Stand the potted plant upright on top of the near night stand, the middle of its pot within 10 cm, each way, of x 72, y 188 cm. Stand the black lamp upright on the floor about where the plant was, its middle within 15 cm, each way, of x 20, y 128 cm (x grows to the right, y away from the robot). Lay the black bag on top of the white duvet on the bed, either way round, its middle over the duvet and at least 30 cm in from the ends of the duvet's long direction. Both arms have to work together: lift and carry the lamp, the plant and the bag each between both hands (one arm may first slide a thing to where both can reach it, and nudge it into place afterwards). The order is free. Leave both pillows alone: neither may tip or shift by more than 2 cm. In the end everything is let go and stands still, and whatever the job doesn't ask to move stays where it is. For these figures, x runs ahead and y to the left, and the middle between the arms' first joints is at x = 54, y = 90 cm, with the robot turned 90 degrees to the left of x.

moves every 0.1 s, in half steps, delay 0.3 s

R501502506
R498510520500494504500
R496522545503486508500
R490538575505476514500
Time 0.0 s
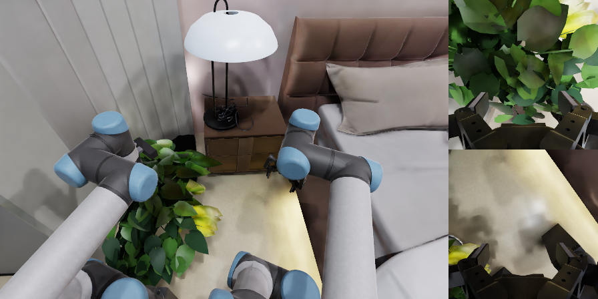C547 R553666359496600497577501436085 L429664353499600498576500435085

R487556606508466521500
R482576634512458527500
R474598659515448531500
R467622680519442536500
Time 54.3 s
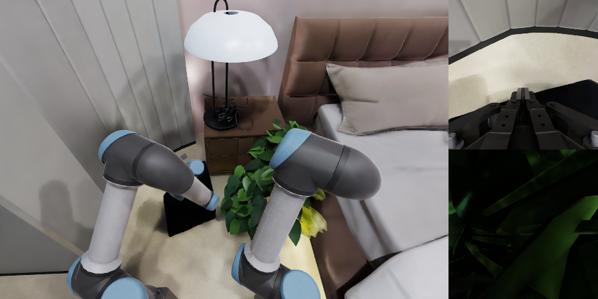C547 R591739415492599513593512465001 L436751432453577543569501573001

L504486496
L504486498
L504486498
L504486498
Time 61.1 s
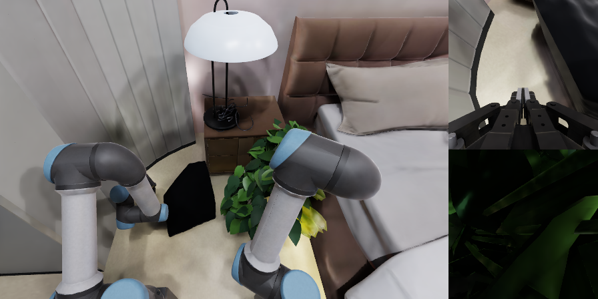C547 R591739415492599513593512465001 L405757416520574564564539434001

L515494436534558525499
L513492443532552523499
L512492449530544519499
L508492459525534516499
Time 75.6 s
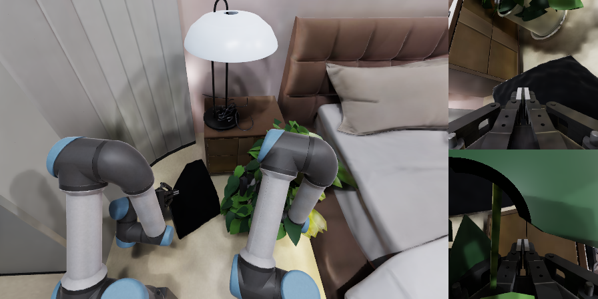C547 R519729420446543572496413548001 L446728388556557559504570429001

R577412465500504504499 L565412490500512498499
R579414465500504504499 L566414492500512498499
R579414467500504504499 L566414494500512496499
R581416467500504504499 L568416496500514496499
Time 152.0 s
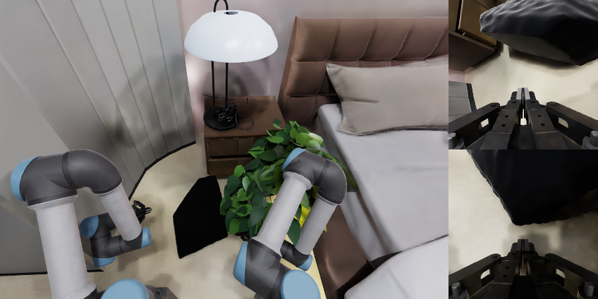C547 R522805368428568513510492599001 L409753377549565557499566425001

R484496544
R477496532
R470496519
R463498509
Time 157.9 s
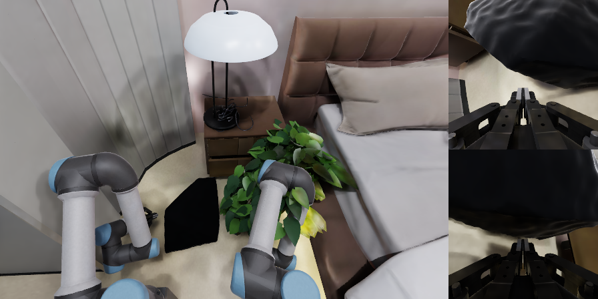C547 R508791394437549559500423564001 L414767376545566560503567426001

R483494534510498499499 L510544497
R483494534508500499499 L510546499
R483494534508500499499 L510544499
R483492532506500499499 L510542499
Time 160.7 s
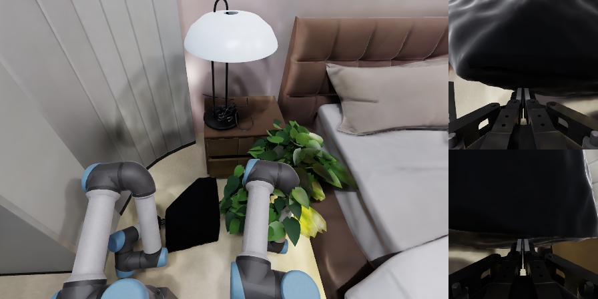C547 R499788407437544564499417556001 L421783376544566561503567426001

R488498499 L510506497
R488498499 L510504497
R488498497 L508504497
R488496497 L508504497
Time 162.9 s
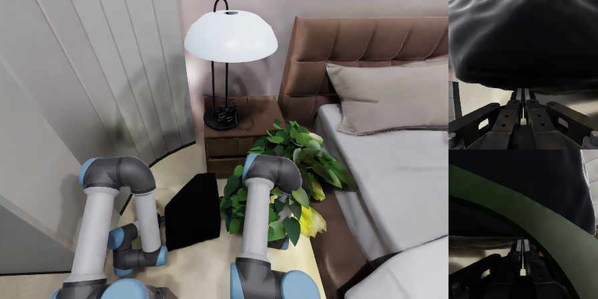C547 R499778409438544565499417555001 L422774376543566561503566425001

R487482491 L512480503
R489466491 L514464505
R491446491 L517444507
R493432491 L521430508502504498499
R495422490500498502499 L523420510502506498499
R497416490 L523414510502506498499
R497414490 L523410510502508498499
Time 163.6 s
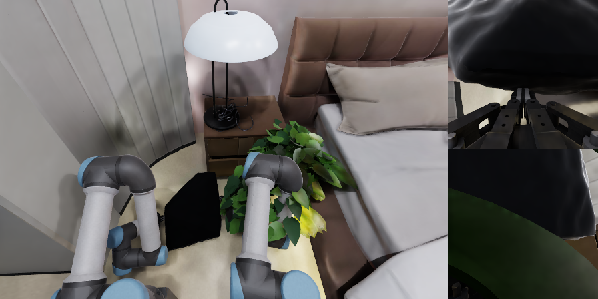C547 R499774409439545565499417556001 L423770376543567561503566425001

R497412490 L523410510502508496499
R499412490500498504499 L525408510502508496499
R499412490 L525408510502508496499
R501410490 L527408510502508496499
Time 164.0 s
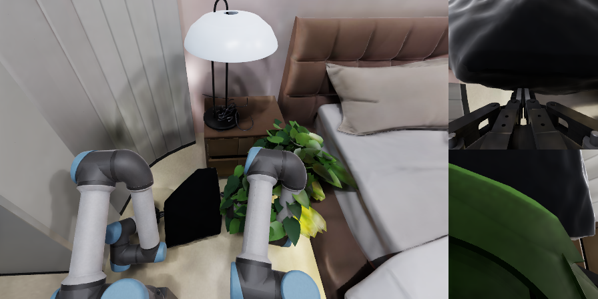C547 R501764409439544566499417555001 L424761377544566560502566425001

R501410490498498504499 L527408510502508498499
R503412490 L529408510502508498499
R505412490498500502499 L531410509502508498499
R507412489 L533410511500508498499
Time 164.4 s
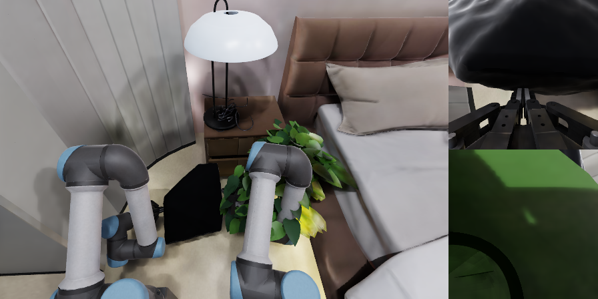C547 R502756409440544567500417555001 L425752378546566560502567425001

R511414489 L535412511500508496499
R515414489500498504499 L539414511500510496499
R517416488 L541414512502510496499
R521420490500498504499 L545416512502510496499
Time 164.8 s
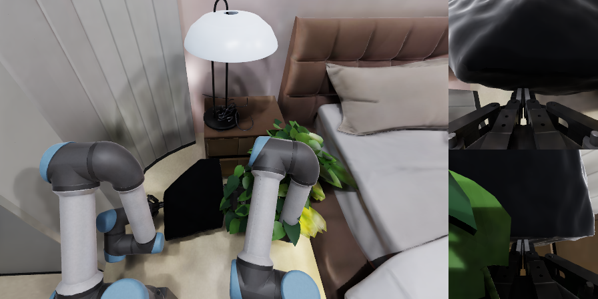C547 R505744409441545567501417556001 L428740380547566559500566425001

R523422490 L547418512502510496499
R523428490500500504499 L547426512502510496499
R523434490 L547432512502510498499
R513452489 L537450509502508498499
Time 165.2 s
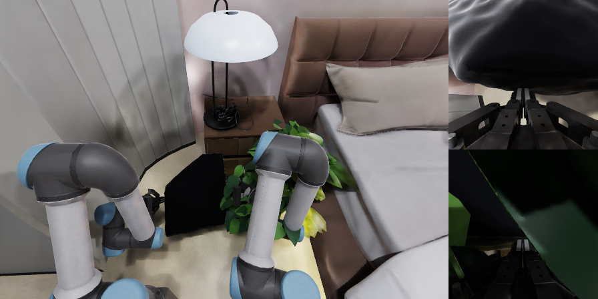C547 R509734409441544568502417556001 L431730381549566557499566425001

R503466490 L529466506500506498499
R495480490 L522478504
R489488491 L516486503
R487492491 L514490503
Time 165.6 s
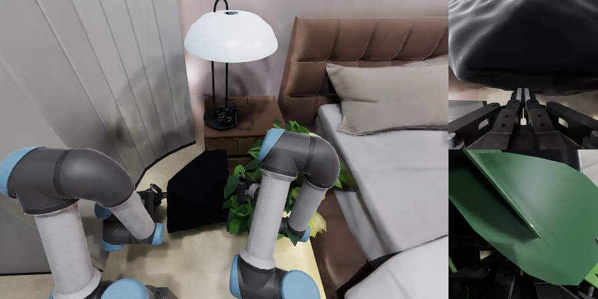C547 R513728409442544569503417555001 L435724382551565556497567425001

R485494491 L512492503
R485494491 L512494503
R485496493 L512494503
R485496493 L512494503
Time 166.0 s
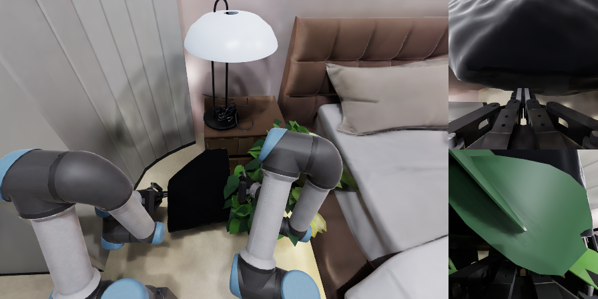C547 R514727409442544569503417555001 L435723382551566556497566425001

R493486493 L518484504502504498499
R501474492 L527474508502506498499
R509464491500498504499 L535462511502508498499
R517456490 L539456513502508498499
R521452490 L543450514502508498499
R523450490500500504499 L545448514502508498499
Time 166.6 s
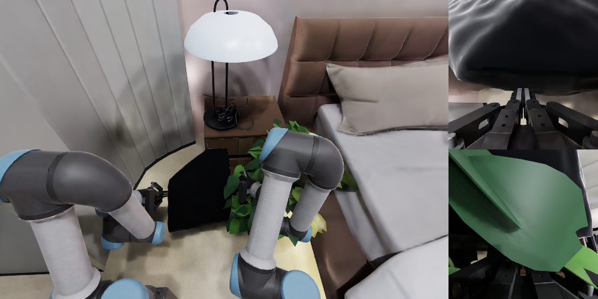C547 R515726409442544569503417556001 L436722382551565555497566425001

R525450490 L547448514502510496499
R525448490 L549446514502510496499
R527450492 L549446514502510496499
R529450491500500504499 L551446514502510496499
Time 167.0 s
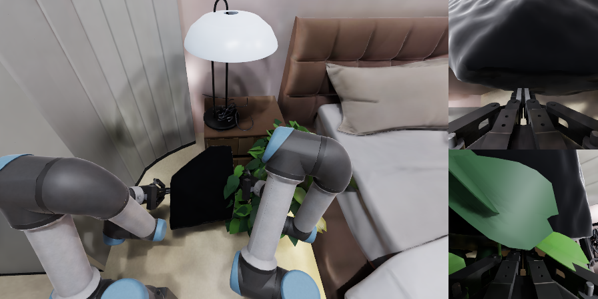C547 R519721408443544570504417555001 L440717384553565554495566425001

R529450491 L553448513502510498499
R531450491 L553448513502510498499
R531450491501500506499 L553448513502510498499
R531452491 L553448513502510498499
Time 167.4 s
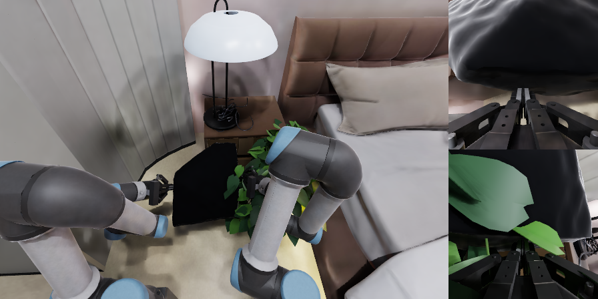C547 R524715408444543570505417555001 L444711385555565553494566425001

R531452491 L553448513502510496499
R531452491500500504499 L553450513500510496499
R531452491 L554450515500510496499
R531452491502500504499 L556450515500510496499
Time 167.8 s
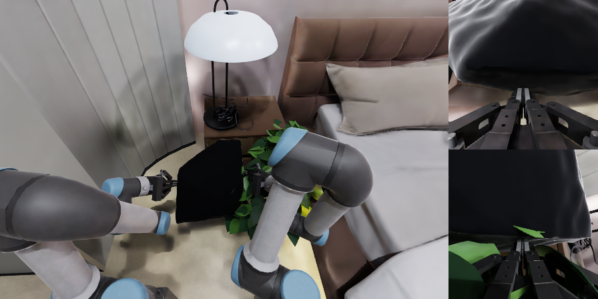C547 R529710408444543571507417556001 L449706387557565551492566426001

R534452493 L555450513502510496499
R534454493502500504499 L555450513502510498499
R534454493 L557450513502510498499
R534454493501500506499 L557450513502510498499
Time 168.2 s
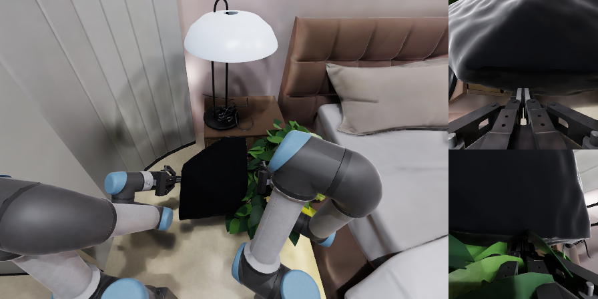C547 R535704407445543572508417555001 L454701389559564549490566426001

R534454493 L557450513500510498499
R534454493501500506499 L557450513500510496499
R534454493 L557452513500510496499
R532454495502500504499 L555452513502510496499
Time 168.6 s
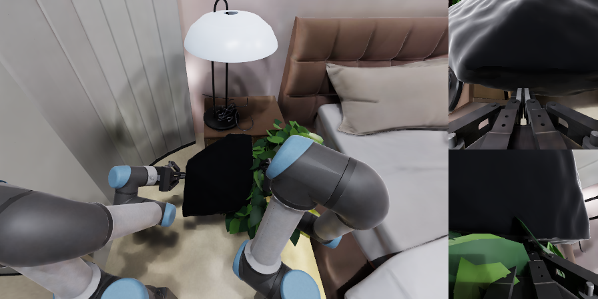C547 R541699407445542572509417555001 L460695390560564548488566426001

R532456495 L555454511502508496499
R530456495502500504499 L553454509502508496499
R528458496 L553456509502508496499
R528458496502500504499 L551458510502508498499
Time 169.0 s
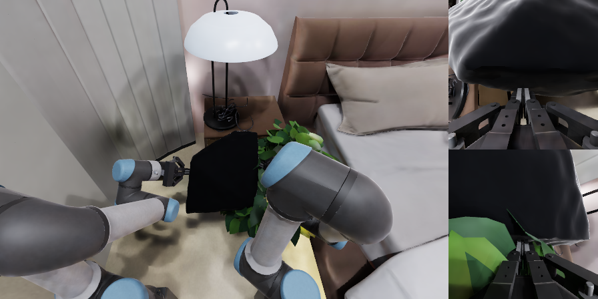C547 R546695406446542573510417555001 L464691392562564546486566426001

R518468498 L543466508500508498499
R508476499 L533474505500506498499
R500484500 L524482502
R494488499 L520486500
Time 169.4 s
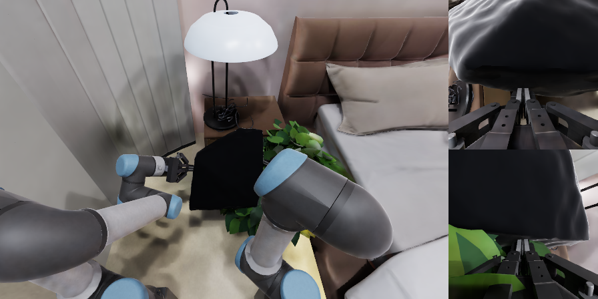C547 R551690406447541574512417555001 L470686393563563545485566427001

R492492499 L518490498
R490492499 L516490499
R490494499 L516492499
R488494499 L514492499
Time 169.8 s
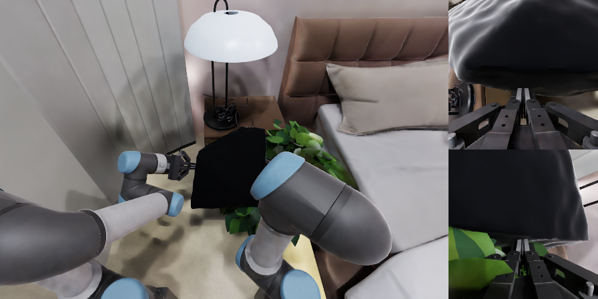C547 R553689406447541574512417555001 L471685394564563544485566427001

R488494499 L514492499
R498484500 L524484500502506498499
R510476499502500504499 L532474503502508498499
R520468498 L543466506502508498499
R526462498 L549460508502510496499
R532458497 L553458509502510496499
R534456497502500504499 L557456511502510496499
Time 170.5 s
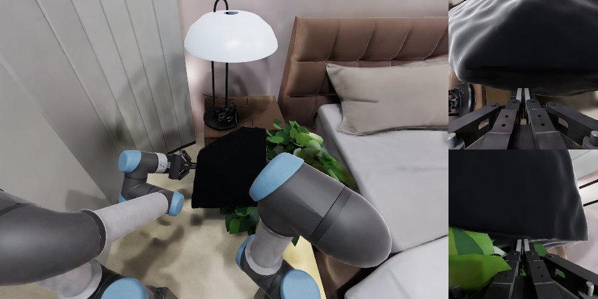C547 R554688406447541574512417555001 L472684394564563543484566427001

R538454497 L559454511500510496499
R538454497502502504499 L561452511500510496499
R540452497 L561450511500510496499
R540452499 L561450511500510496499
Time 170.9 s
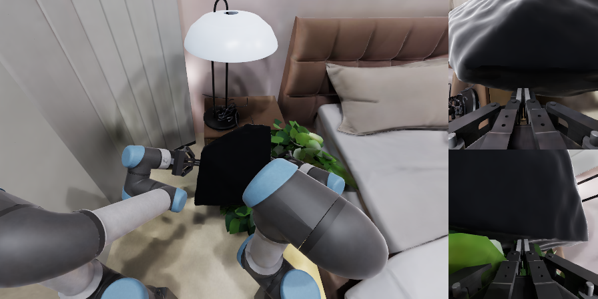C547 R559683405447541575513417554001 L477679396566563542483567427001

R540452499502502504499 L563450509500512496499
R542452498 L563450509502512496499
R542452498502502504499 L563450509502512496499
R542452496 L563450509502512496499
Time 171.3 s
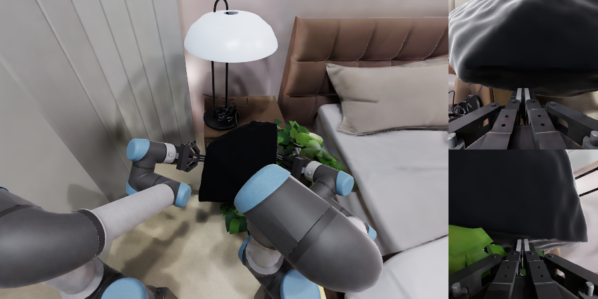C547 R564679405448540575515417554001 L482675398567563540481566428001

R542452496502502504499 L563450509500510498499
R542452496 L563452509500510498499
R542452496502504504499 L565452508500510498499
R542454496 L565454508500510496499
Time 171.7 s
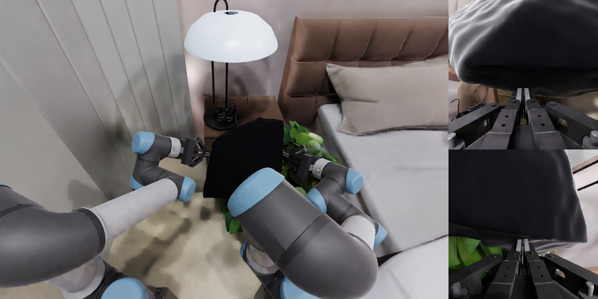C547 R570674404449540576516417554001 L488670399569562538479567428001

R542454496 L565454508500512496499
R544454496502502502499 L565456508500512496499
R544454496502502502499 L565456506500512496499
R544454496 L565456506500512496499
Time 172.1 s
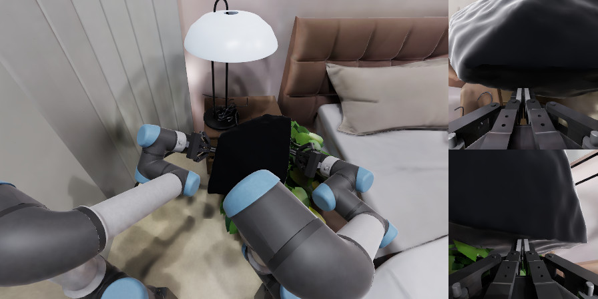C547 R576669404450539577518417553001 L494665401570562536477567429001

R544454496502502504499 L565458506500512498499
R544454496502504504499 L567458506500510498499
R544454494 L567458504498510498499
R546454494 L567460504498510498499
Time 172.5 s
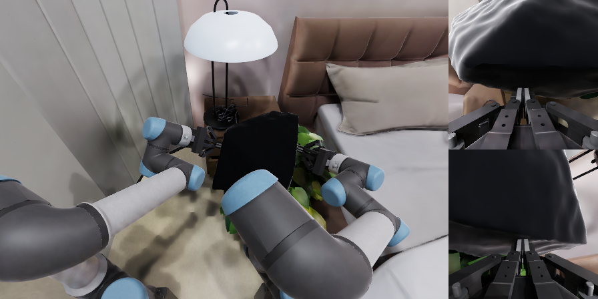C547 R582665403450539578519417553001 L500660402572561533475567430001

R546454494502504502499 L567460504498512496499
R546454494 L567460504498512496499
R545454492504504502499 L566460502500512496499
R545454492 L566462502500512498499
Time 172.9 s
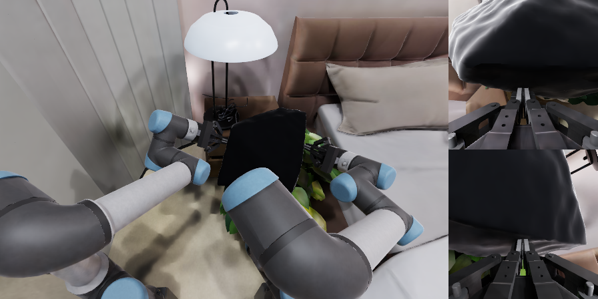C547 R589659402452538579521417552001 L507654404573561530473567430001

R545456492 L568462500500512498499
R545456490502504502499 L568462500500512498499
R545458490 L568462500498512498499
R547458490 L570464498498512496499
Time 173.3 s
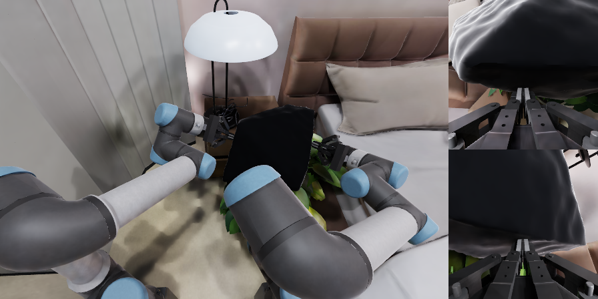C547 R595655401453537580522417551001 L513650405575560528471567431001

R547460488502504504499 L570464498498512496499
R547462488 L570466496498512496499
R545464488 L568468496498512498499
R543466488500504504499 L564468494500512498499
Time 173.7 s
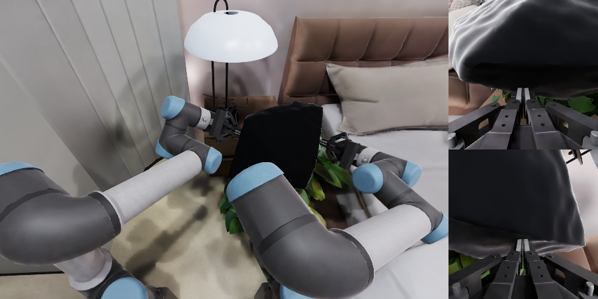C547 R601650399454537581523417551001 L519645406576560525469567432001

R541468488 L564470494500510498499
R539470489 L562472493500510498499
R529478491 L549480492500508498499
R518484494 L540486493498508498499
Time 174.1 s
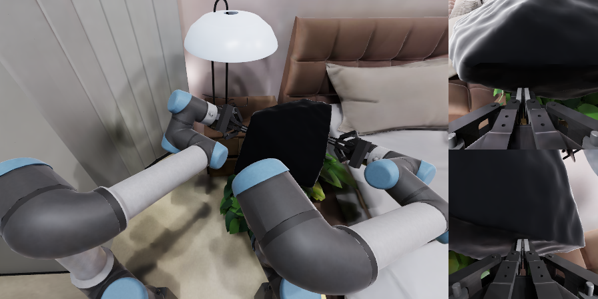C547 R607646397455536582525417550001 L525641406577560522468567433001

R508490497 L529492491498506498499
R502494500 L521496492
L519498492
R496498502 L517500492
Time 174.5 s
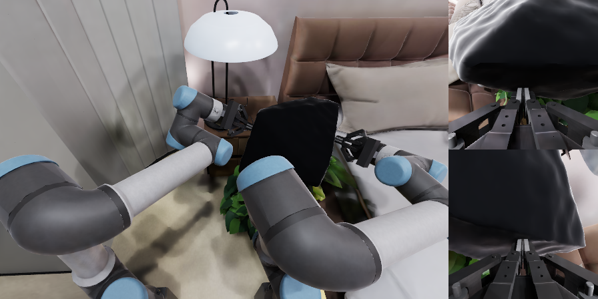C547 R611643396456536582526417550001 L529639406578559521466567434001

R496500504 L517500492
R496500504 L515500493
R506494499502500502499 L527496492
R516488495 L537490491500506498499
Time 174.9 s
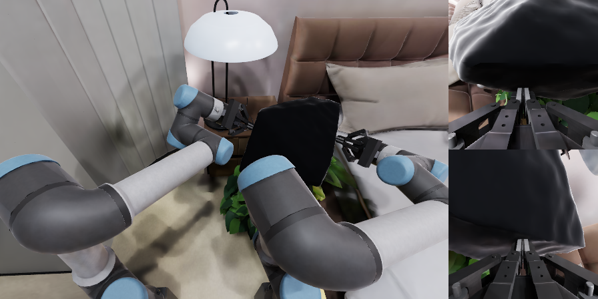C547 R611643396456535582526417550001 L530638406578559520466567434001

R523482490502502502499 L545484490500508498499
R521484492 L543486490500508498499
R523482490 L547484490498510498499
R527480490500502502499 L549484488498510498499
R531478487 L553482487498510498499
R533478485500504502499 L555480487498510498499
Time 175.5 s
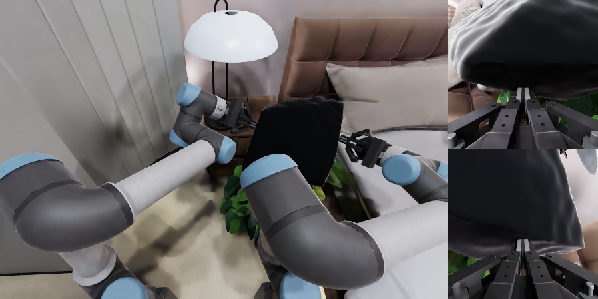C547 R614642395456535583526417549001 L532637406578559519466567434001

R525482488 L547484488500508498499
R525484488 L549484488500508498499
R527484486 L549486486500510498499
R531482483500502502499 L553484485498510498499
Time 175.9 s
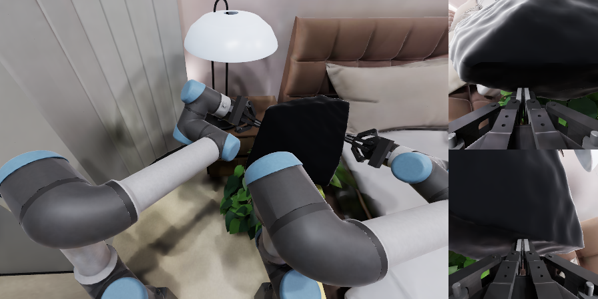C547 R618639393458534584527417548001 L537634406579559517464567435001

R532480481 L557484483498510498499
R534480481500504502499 L559482483498510498499
R531482483 L555484483498510498499
R530484481 L555486483498510498499
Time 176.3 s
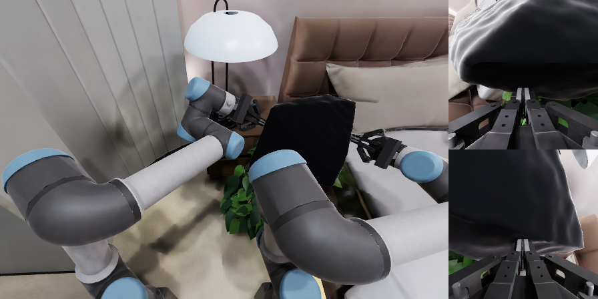C547 R622637391459534584528417548001 L541633405580558515463567436001

R530484479500502502499 L555486481498510498499
R532484477500502504499 L556486479498510498499
R532484475 L556486479498510498499
R534484475500504504499 L558486477498510498499
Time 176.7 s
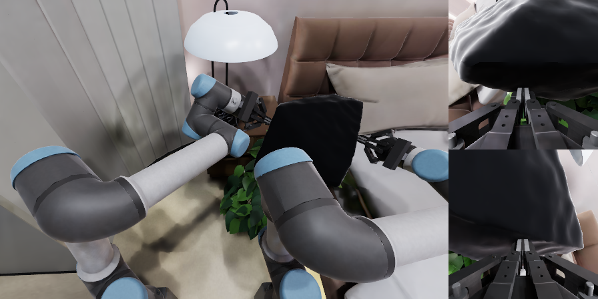C547 R626635388460534585529417547001 L545631404580558513462567436001

R534484475 L558486477498512498499
R528486479 L550490480500510498499
R528488477 L550490478500510498499
R528488477500502502499 L550492478500510498499
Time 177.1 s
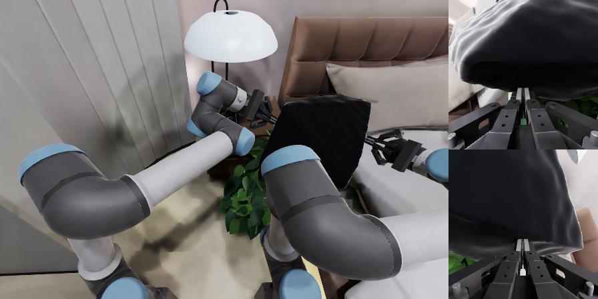C547 R631633385461533586531417546001 L551629403581558510460567437001

R530488475 L554492475498510498499
R530488473500504502499 L554492473498510498499
R532488471 L556492473498510498499
R532488471 L556492473498510498499
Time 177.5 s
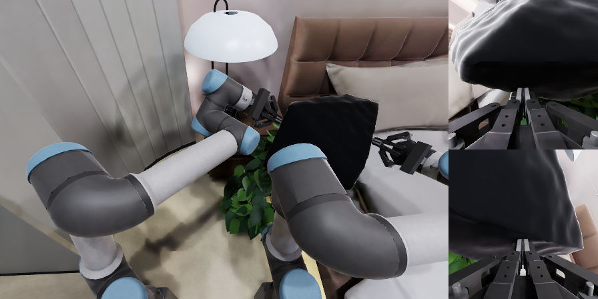C547 R634632382462533586532417546001 L555627402581558508459567438001

R526490476500502502499 L550494476498510498499
R526492474500502502499 L550494474498510498499
R526492474 L550494472498510498499
R528492471500504502499 L552496471498510498499
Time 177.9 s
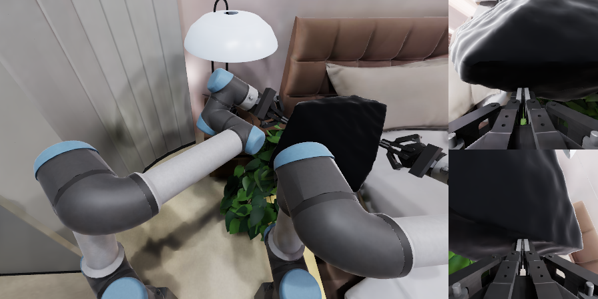C547 R639631378464533587533417545001 L559626400582557506457567439001

R529492469 L554496469498510498499
R529492467 L556496469498510498499
R531492467500504502499 L556496469498510498499
R526492472 L550496472498510498499
